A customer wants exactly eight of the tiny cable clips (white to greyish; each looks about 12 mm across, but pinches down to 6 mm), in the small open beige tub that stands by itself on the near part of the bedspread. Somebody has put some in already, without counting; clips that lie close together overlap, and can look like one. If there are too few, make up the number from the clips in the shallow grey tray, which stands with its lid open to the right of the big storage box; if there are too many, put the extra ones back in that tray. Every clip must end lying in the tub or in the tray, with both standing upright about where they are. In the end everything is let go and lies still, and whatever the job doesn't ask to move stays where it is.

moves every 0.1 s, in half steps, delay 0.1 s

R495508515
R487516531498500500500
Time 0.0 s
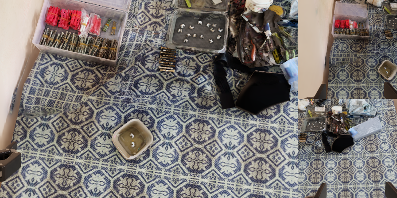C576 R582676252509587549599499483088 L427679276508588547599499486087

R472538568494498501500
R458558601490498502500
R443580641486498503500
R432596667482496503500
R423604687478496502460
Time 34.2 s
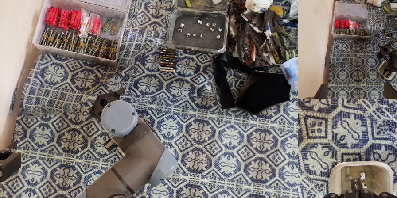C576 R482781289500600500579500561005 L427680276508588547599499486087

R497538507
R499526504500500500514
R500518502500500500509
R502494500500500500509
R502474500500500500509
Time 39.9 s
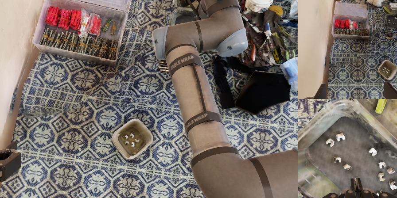C576 R540789370500600499579500561005 L427680276508588547599499486087

R520446476
R515466483
R510478490
R507486497
R504490499
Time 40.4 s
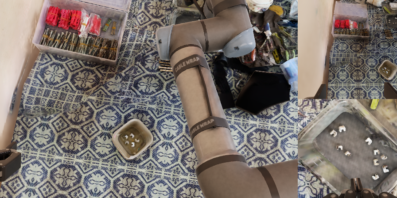C576 R542781367500600500579500561005 L427680276508588547599499486087

R502494502
hold
hold
hold
hold
R498502500
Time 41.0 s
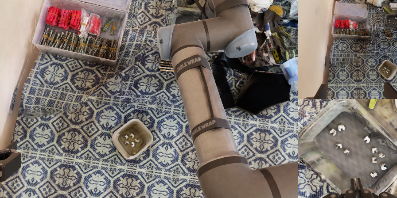C576 R543780367500600500579500561005 L427680276508588547599499486087

R498504500
R498506498
R498506498
R500504498
hold
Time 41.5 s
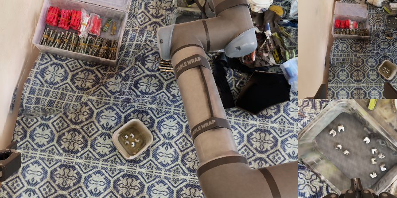C576 R543780367500600500579500561005 L427680276508588547599499486087

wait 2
R491494485
R483488473
R460472440
R441454413
R416448377
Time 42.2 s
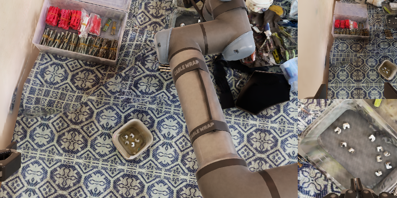C576 R541780363500600499579500561005 L427680276508588547599499486087

R398444348
R384452326
R378462313
R374474306
R372482302
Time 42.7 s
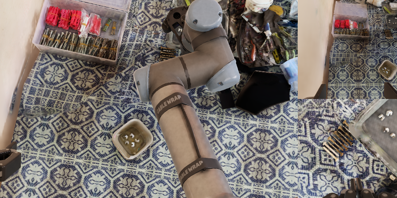C576 R525773341500600500579500561005 L427680276508588547599499486087

R371492300
R371498300
R377504309
R382510316
R396514336
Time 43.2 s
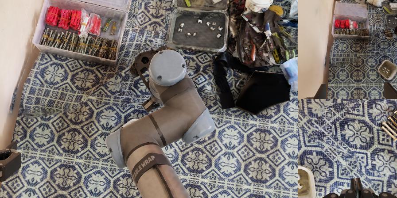C576 R506772311501600500579500561005 L427680276508588547599499486087

R405518353
R422518378
R434518396
R449514422
R463510442
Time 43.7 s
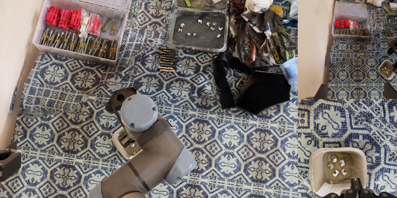C576 R492775290501600500579500561005 L427680276508588547599499486087

R475506462
R486502478
R492498489
R495498497
R498496498
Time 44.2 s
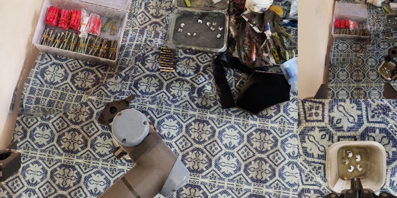C576 R488777284501600500579500561005 L427680276508588547599499486087

hold
hold
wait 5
R494516509
R487532517
R484550521
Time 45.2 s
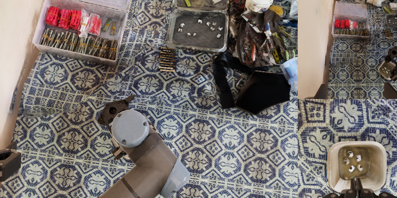C576 R488776284500600500579500561005 L427680276508588547599499486087

R482560526
R486558521
R490550514
R494536509498500500514
R497524505498500500509
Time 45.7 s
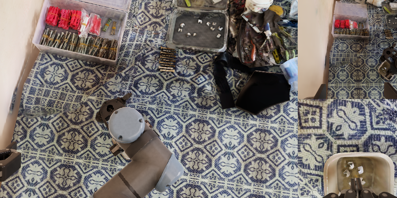C576 R486784287500600500579500561005 L427680276508588547599499486087

R499498504498500500510
R498474502500500500510
R504442509
R507414515
R525410548500500500517
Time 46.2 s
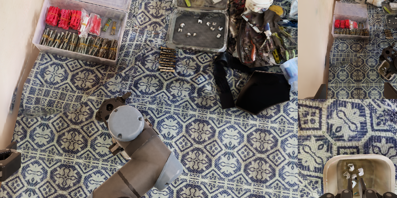C576 R486783287500600500579500561014 L427680276508588547599499486087

R543416577500500500517
R567438622500500500517
R586458657500500500517
R601478681500500500507
R610490697
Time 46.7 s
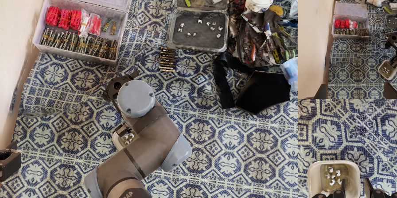C576 R492772301500600500579500561031 L427680276508588547599499486087

R615498704
R618502708
R618510708
R618516708
R612528697
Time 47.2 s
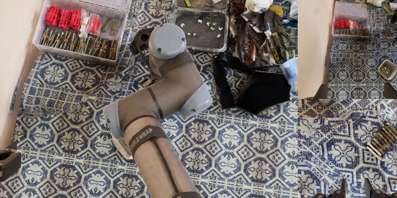C576 R509771331500600500579500561031 L427680276508588547599499486087

R606538688
R596546665
R586550647
R571550621
R559548601
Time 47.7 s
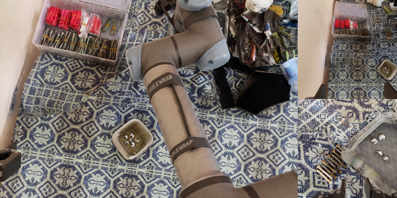C576 R523776359500600500579500561031 L427680276508588547599499486087

R547540577
R535532557
R523524536
R514516522
R508510511
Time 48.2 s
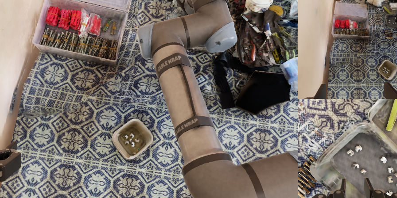C576 R530781370500600500579500561031 L427680276508588547599499486087

R505508505
R504506501
R502506502
R502504500
hold
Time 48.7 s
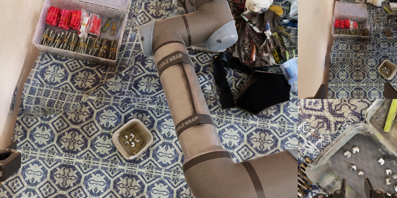C576 R531781371500600500579500561031 L427680276508588547599499486087

hold
hold
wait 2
R495512507500500500489
R490524512500500500489
R483542519500500500489
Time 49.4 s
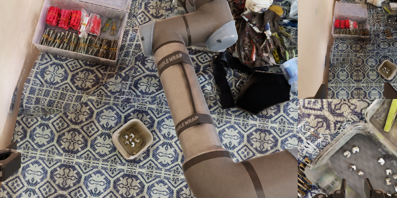C576 R531782371500600500579500561031 L427680276508588547599499486087

R480556524
R482560522
R485562517
R490552512
R493542507
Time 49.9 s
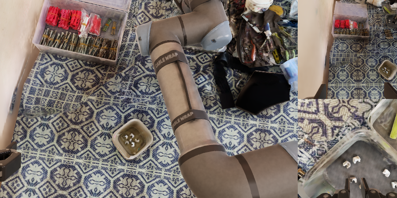C576 R529790374500600499579500561021 L427680276508588547599499486087

R495528505
R496516503
R496508501
R496502501
R496502501500500500480
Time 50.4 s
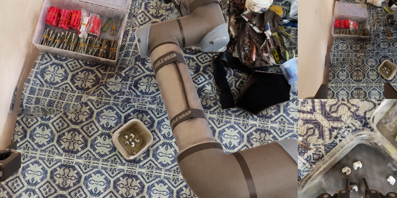C576 R528794374500600500579500561021 L427680276508588547599499486087

R498502500500500500480
R498484500500500500480
R498466500
R505434493500500500490
R508402488
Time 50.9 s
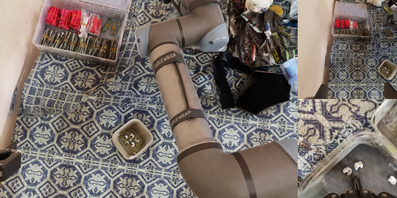C576 R528794374500600499579500561004 L427680276508588547599499486087

R517404481
R523420473
R522448476
R517466483
R510480490
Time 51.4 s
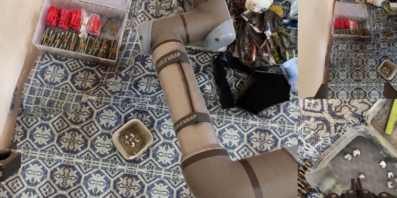C576 R530782371500600499579500561004 L427680276508588547599499486087

R505486495
R504490499
R504492499
R502492502
R502494502
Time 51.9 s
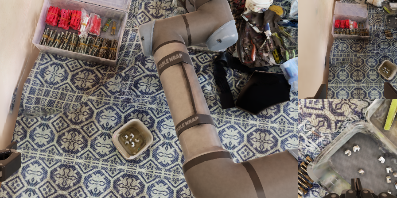C576 R531781370500600499579500561004 L427680276508588547599499486087

hold
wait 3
R493496485
R487490472
R470478436
R456466404
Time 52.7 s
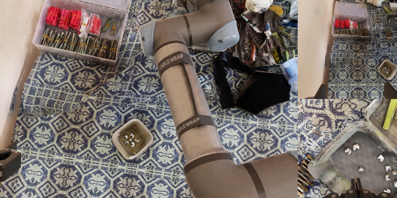C576 R531779369500600500579500561004 L427680276508588547599499486087

R438458365
R424454333
R415460308
R409468295
R407480285
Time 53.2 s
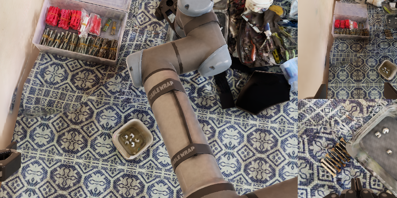C576 R521773349500600500579500561004 L427680276508588547599499486087

R407490283
R406500281
R406506281
R410514291
R416518300
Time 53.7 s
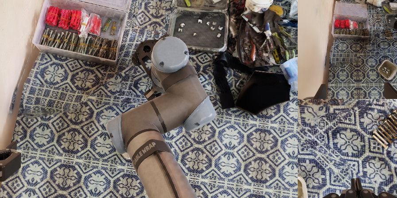C576 R507771318500600500579500561004 L427680276508588547599499486087

R426522323
R433524339
R444524366
R452524387
R463520413
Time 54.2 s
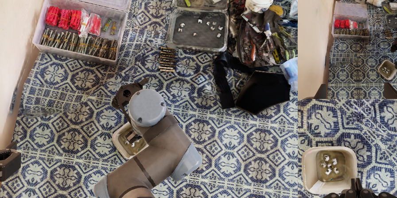C576 R496774292500600500579500561004 L427680276508588547599499486087

R471518434
R482512457
R489508472
R495506485
R498504490
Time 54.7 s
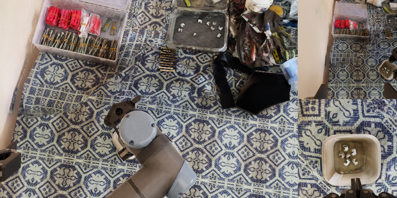C576 R492776283500600500579500561004 L427680276508588547599499486087

R499504494
R499504496
R499502496
hold
hold
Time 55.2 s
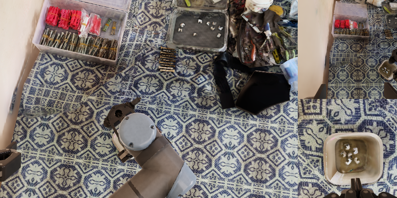C576 R492776282500600500579500561004 L427680276508588547599499486087

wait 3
R494508509
R489516516
R484532523
R480546526
R484552521
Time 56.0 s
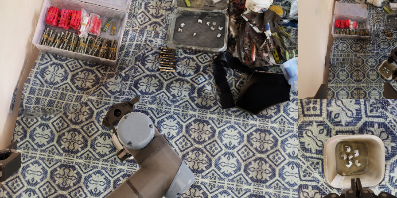C576 R491778283500600500579500561004 L427680276508588547599499486087

R489554516
R494546509
R497538507
R499526504500500500514
R500518502500500500511
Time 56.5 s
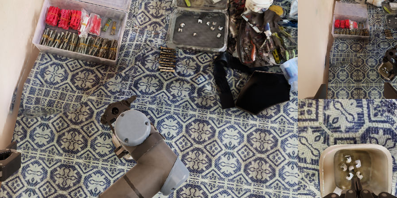C576 R489784285500600500579500561004 L427680276508588547599499486087

R502496500500500500511
R502474500500500500511
R507442507
R511414514
R528410550500502500516
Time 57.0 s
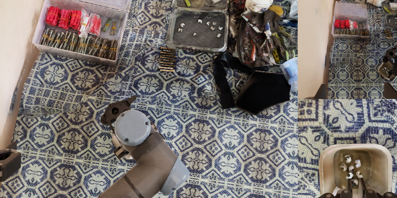C576 R489783285500600500579500561015 L427680276508588547599499486087

R546416581500502500516
R570438623500504500516
R591458658500506500516
R605478682500506498507
R614492696500508498500
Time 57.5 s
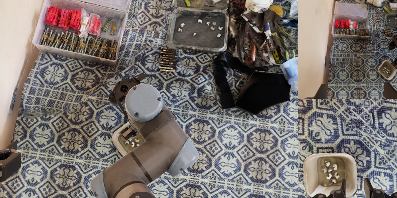C576 R496772299500600500580500560031 L427680276508588547599499486087

R619498704500508498500
R622502707500508500500
R624508709500510500500
R624516709500510500500
R618526698500508500500
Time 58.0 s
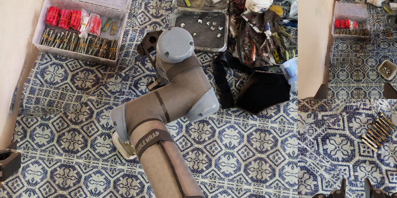C576 R513771329500600500582500557032 L427680276508588547599499486087

R612536687498508500500
R600544666498506500500
R591550648
R576550622
R564548602
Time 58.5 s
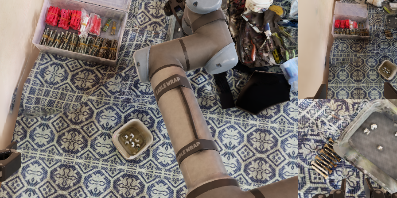C576 R528775357500600500584500554032 L427680276508588547599499486087

R549540576
R537534556
R525524536
R516516521
R508510511
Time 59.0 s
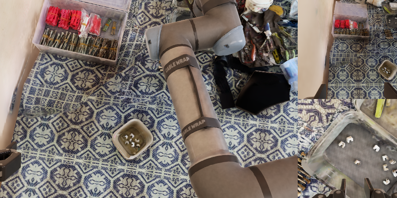C576 R535781368500600500585500553032 L427680276508588547599499486087

R505508505
R504506501
R502504502
hold
hold
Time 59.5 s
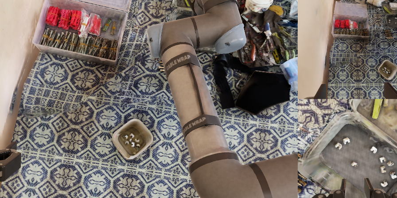C576 R536782369500600499585500553032 L427680276508588547599499486087

hold
hold
hold
R495512507502500500489
R492522514502502500489
R488542521502502500489
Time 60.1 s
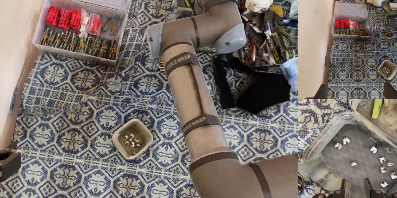C576 R536782369500600499585501553032 L427680276508588547599499486087

R483556528
R486562523
R489562518
R492552512
R495542507
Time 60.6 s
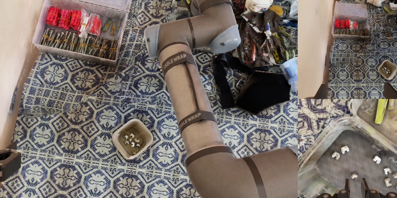C576 R535790372500600500585500552021 L427680276508588547599499486087

R497528505
R496516503
R498508502
R498504500
R498502500500500500480
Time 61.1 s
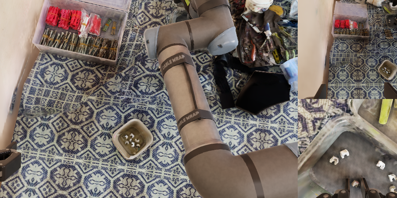C576 R534794373500600500585500552021 L427680276508588547599499486087

R498502500500500500480
R498484500500500500480
R498466500
R505434493500500500490
R508404486500500500495
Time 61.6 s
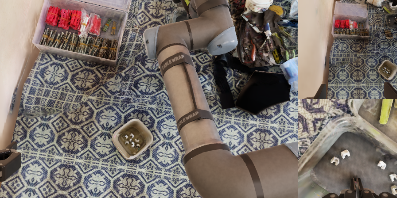C576 R534794373500600500585500552006 L427680276508588547599499486087

R514404479500500500495
R521420470500500500495
R519446472
R516466479
R510480488
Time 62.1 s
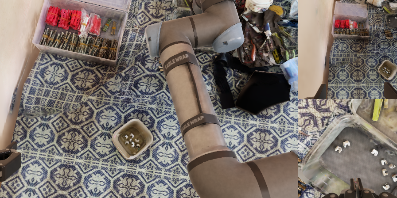C576 R535782370500600500585500552006 L427680276508588547599499486087

R507488495
R506490497
R504492499
R504492499
R502494500
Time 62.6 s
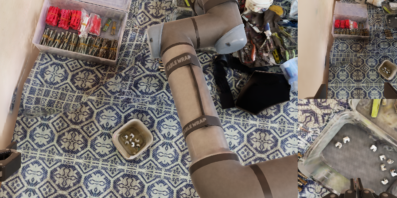C576 R536781369500600500585500552006 L427680276508588547599499486087

hold
hold
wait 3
R492496487
R485490474
R467478441
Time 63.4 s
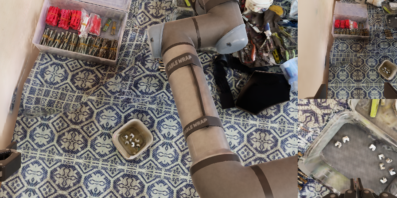C576 R537780368500600500585500552006 L427680276508588547599499486087

R449466414
R428458377
R413452347
R400458325
R393466310
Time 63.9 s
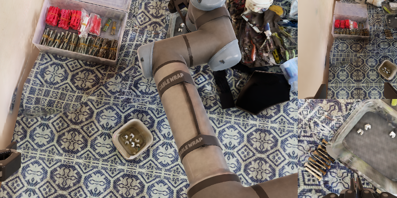C576 R528775354500600500585500552006 L427680276508588547599499486087

R390478303
R389486299
R389496297
R389504299
R395510308
